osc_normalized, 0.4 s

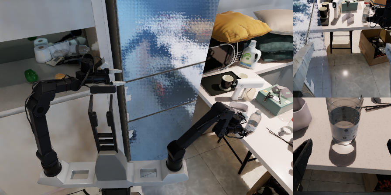R 211 -798 103, 39 -86 -34, -91 -41 -1, 101. L 284 -51 458, 24 -96 -16, -97 -24 0, 101. Camera -597 -147 1118, 73 -3 -68, -5 -100 0

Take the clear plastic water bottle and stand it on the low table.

done
